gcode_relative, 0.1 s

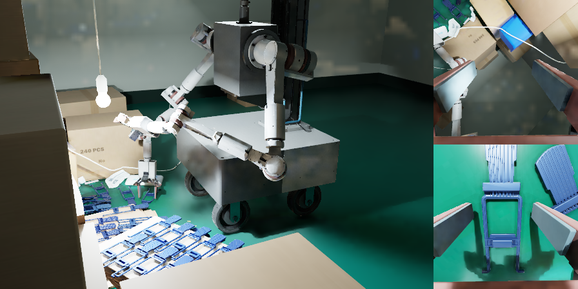R 450 -247 15, 8 13 -99, 86 -51 0, 75. L 594 86 508, 33 -92 -20, 74 13 66, 75. Base. Head -4 58. Camera 846 1594 975, -36 -87 -34, -92 39 0

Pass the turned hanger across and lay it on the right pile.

T1 G91 G1 X-0.1 Y1.1 Z0.7 A0.0 B0.0 C0.2 S76.2
T2 G91 G1 X0.0 Y0.0 Z0.0 A0.0 B0.0 C0.0 S75.3
